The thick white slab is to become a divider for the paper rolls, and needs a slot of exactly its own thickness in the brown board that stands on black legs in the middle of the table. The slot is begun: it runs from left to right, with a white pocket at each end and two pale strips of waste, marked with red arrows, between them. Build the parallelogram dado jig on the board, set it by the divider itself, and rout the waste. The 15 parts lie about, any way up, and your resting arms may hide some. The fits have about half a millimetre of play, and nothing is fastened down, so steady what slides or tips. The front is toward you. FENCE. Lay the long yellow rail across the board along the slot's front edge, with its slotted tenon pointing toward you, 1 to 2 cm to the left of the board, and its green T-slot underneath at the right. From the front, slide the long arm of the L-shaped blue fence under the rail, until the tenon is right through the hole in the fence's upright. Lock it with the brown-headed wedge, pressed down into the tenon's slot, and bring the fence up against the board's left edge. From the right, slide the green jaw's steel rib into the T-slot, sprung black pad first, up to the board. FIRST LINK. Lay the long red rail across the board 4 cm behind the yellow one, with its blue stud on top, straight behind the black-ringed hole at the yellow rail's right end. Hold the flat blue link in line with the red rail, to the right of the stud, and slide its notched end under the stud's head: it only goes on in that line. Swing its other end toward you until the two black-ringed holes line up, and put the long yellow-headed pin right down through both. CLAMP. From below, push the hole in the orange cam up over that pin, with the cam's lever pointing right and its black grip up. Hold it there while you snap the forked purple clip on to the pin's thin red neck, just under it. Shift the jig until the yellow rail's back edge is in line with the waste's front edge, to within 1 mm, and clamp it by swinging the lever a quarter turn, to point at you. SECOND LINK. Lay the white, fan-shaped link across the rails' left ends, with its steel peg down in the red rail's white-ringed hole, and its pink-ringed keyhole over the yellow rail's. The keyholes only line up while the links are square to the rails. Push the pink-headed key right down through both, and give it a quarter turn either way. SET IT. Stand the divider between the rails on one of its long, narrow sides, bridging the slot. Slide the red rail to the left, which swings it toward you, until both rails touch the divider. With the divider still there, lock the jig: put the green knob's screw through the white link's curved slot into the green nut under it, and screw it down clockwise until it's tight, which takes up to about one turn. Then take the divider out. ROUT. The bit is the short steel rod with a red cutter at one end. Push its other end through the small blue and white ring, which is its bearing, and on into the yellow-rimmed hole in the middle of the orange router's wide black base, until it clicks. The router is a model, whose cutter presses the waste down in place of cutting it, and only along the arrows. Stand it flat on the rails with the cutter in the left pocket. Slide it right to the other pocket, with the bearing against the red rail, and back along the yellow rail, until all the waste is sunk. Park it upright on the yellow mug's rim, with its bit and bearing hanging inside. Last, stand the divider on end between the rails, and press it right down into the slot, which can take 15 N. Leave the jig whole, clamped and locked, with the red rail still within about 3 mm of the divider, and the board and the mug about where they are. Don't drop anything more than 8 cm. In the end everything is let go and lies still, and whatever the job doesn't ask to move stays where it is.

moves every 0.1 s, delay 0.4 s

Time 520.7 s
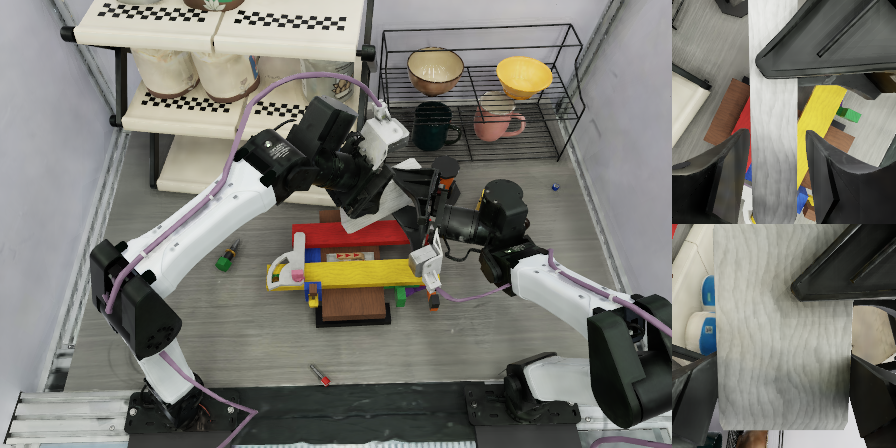C558 R521679373404502527497400498095 L515675370566567534549496413045

L504503502
L502501502
hold
hold
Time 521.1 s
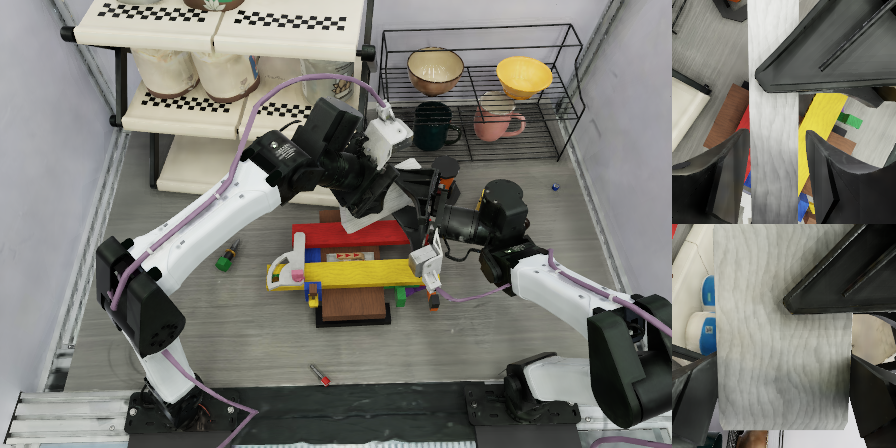C558 R521679373404502527497400498095 L517676371566567534549496413045

L501500500500499500460
L501500500500500500460
L500500500500500500468
L500500500500500500473
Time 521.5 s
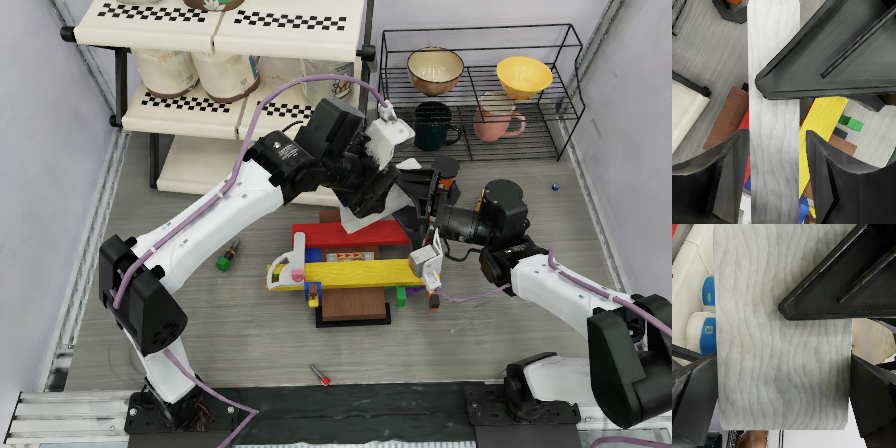C558 R521679373404502527497400498095 L517677372566566534549496413045

L500500500500500500473
L500500500500500500473
hold
hold
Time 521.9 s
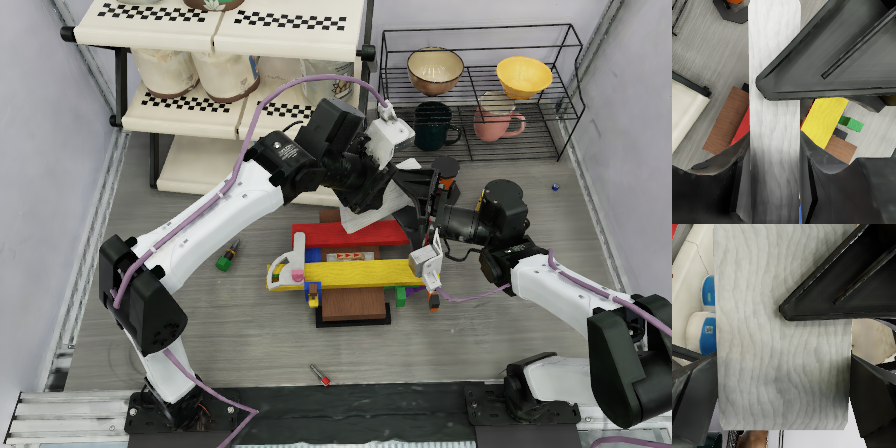C558 R521679373404502527497400498095 L517677372566566535549496413028

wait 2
R500499500500500500514
R500499500500500500508
R500499500500500500508
hold
L500498499
L500498499
L500498499
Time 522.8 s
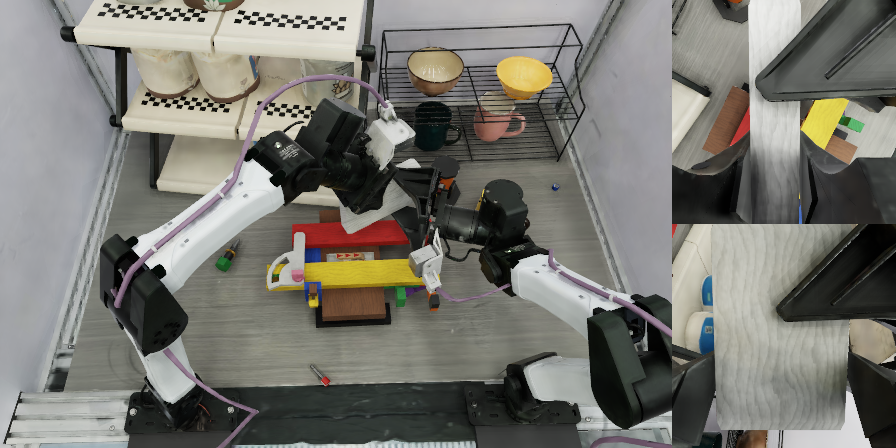C558 R521679373404502527497400498102 L517677372566567535549496413028

L500498499
L500498499
L500498499
L500498499
L500498499
L500498499
L500498499
L500498499
L500498499
L500498499
L500498499
L500498500
hold
R520499496 L487511496502512503490
R541499492499501499500 L474523491503524506490
R550503507485504498500 L464546484503537507490
R548510523472508497500 L453568480502543510490
R531520533458508496500 L461578483499534511490
R522529536449509495500 L477573484497524508490
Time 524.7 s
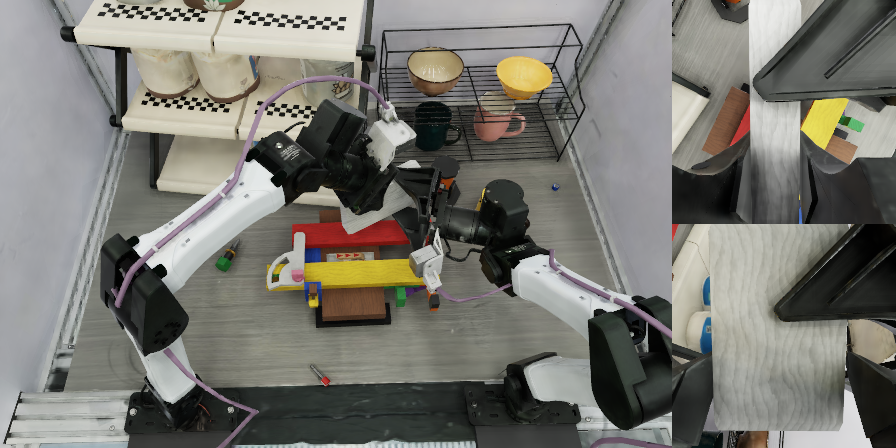C558 R523679373404503527497400499103 L518677371568566532546497411028

R512540518455505496500 L496540488499516501490
R508544502465504497500 L504519495500511497490
R505539490477502498500 L506506500501507496490
R504527491486501499500 L505504501500505497490
